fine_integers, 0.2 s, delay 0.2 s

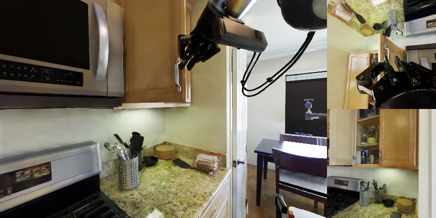R 396 238 616, 80 -34 -49, 39 92 -1, 26. Camera 165 602 491, 67 -74 -3, -74 -67 -2
39610,23768,61556,4112,20490,-2515,2557

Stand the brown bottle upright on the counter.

38264,14155,61839,1961,21530,-1129,2502
